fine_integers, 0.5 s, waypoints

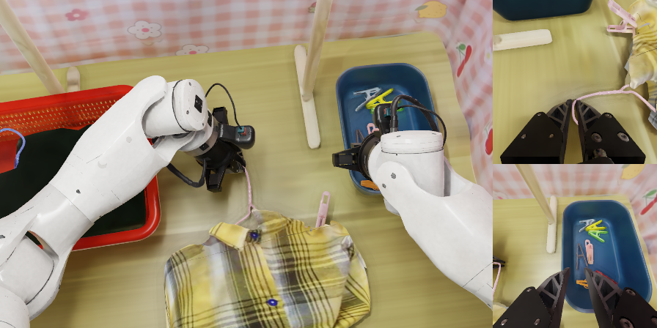R 520 -156 102, 46 13 -88, 27 -96 -1, 25. L 488 57 15, 5 -42 -91, -99 -14 1, 5. Camera 103 -35 1057, 35 7 -93, 20 -98 0
51990,-15554,10185,-29458,-4032,-7587,2548,48765,5694,1492,21314,-18436,4620,534

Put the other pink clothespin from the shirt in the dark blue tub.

40907,-10254,8657,-30788,599,-6790,2660,48701,5630,1500,21349,-18452,4621,0
